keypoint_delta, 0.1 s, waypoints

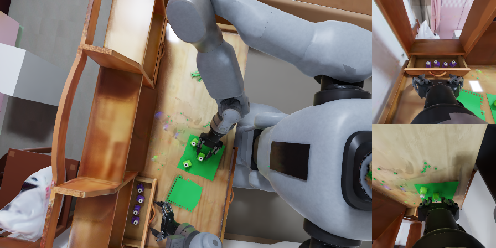R 64 973 -89, -30 72 -63, 90 0 -43, 36. L -135 956 -320, -66 75 11, 17 0 99, 101. Camera 992, 0 100 4, 100 0 0

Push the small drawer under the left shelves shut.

R500452501496500500504500496 L430500515501500504499500496
